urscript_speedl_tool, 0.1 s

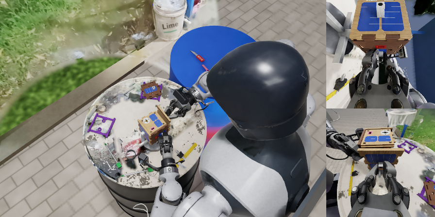R 19 1060 598, -79 26 -56, -57 1 82, 12. L 11 1060 508, -10 1 99, -1 -100 1, 12. Camera 1192, 0 86 52, 100 0 0

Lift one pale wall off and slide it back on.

speedl(in_tool([-0.002, 0.002, -0.007, 0.00, 0.00, 0.00]), a=5) # right
rq_move(255) # right
speedl(in_tool([0.000, 0.000, 0.000, 0.00, 0.00, 0.00]), a=5) # left
rq_move(255) # left
